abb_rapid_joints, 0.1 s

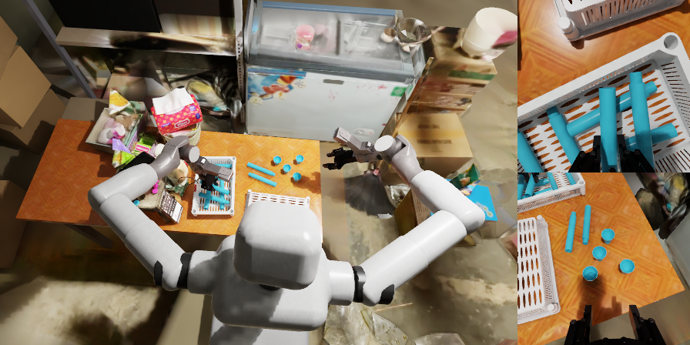R joints 105 53 -132 -77 67 3 46, 510 -217 181, 20 63 -75, 95 -31 0, 45. L joints -81 52 109 -81 -18 0 -61, 418 241 51, -10 -29 -95, -94 33 0, 19. Camera -125 30 1257, 46 2 -89, 7 -100 1
T_ROB_R: MoveAbsJ [104.7,53.5,-131.8,-77.4,67.2,3.0,46.4], vmax, fine, tool0;
T_ROB_R: g_MoveTo 45.4;
T_ROB_L: MoveAbsJ [-80.7,52.2,108.8,-80.7,-18.1,0.3,-60.9], vmax, fine, tool0;
T_ROB_L: g_MoveTo 18.9;

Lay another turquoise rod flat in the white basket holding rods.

T_ROB_L: MoveAbsJ [-80.7,51.3,108.2,-78.9,-19.6,2.2,-60.9], vmax, fine, tool0;
T_ROB_L: g_MoveTo 6.3;
